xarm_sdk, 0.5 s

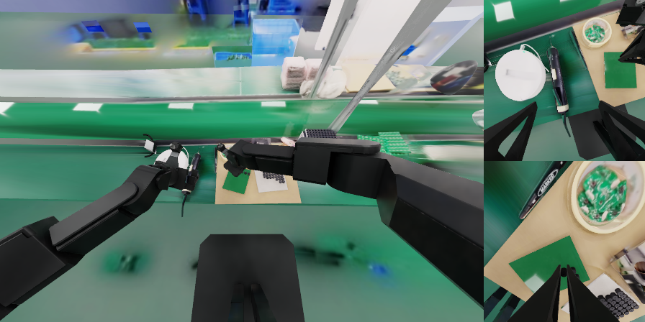R 514 49 36, 8 8 -99, 75 -66 1, 9. L 454 239 126, 47 -13 -87, -27 -96 0, 99. Base. Camera 216 27 632, 50 0 -87, 0 -100 0
right.set_servo_cartesian([514.0, 49.3, 36.0, 179.3, -6.3, 48.9])
right.set_gripper_position(78)
left.set_servo_cartesian([453.6, 238.5, 126.3, 179.8, -29.5, -15.4])
left.set_gripper_position(843)
base.move(0.0, 0.0, 0.0)

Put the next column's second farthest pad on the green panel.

right.set_servo_cartesian([521.4, 49.7, 29.5, 179.2, -6.7, 48.9])
right.set_gripper_position(69)
left.set_servo_cartesian([453.7, 238.5, 126.3, 179.8, -29.5, -15.4])
left.set_gripper_position(850)
